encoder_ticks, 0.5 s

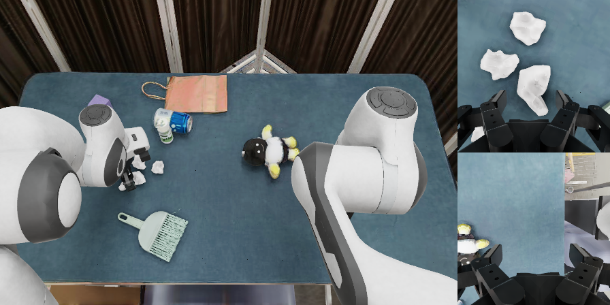R joints -1 -40 -1 -154 -1 111 45, 322 -261 304, -4 0 -100, -100 2 4, 85. L joints 3 17 -2 -143 2 160 19, 466 260 37, 0 0 -100, -90 -44 0, 65. Camera 12 -42 1079, 46 1 -89, 4 -100 1
2038,1593,2036,298,2038,3316,2558,85,2086,2241,2023,418,2074,3871,2259,65

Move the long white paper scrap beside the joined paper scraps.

2038,1593,2036,298,2038,3316,2558,85,2094,2279,2020,433,2082,3892,2277,12
